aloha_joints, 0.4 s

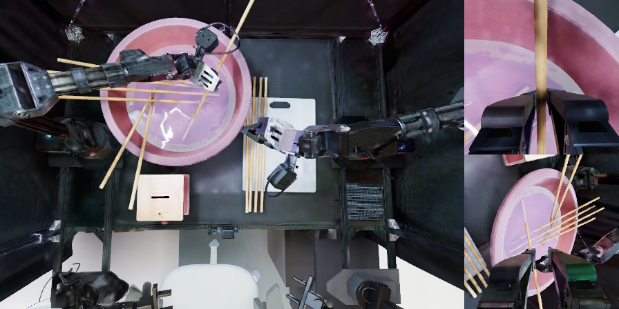R joints 12 -17 16 -27 48 -52, -17 -49 308, 19 73 -66, 17 64 75, 14. L joints 24 4 19 6 34 -34, 198 46 140, 26 -46 -85, -63 -74 21, 5. Camera -123 -1 862, 9 -2 -100, 0 -100 2
[0.415, 0.066, 0.339, 0.112, 0.599, -0.594, 0.08, 0.217, -0.305, 0.282, -0.478, 0.841, -0.910, 0.23]

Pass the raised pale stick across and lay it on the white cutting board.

[0.411, 0.047, 0.344, 0.115, 0.588, -0.594, 0.00, 0.217, -0.305, 0.281, -0.478, 0.839, -0.907, 0.22]
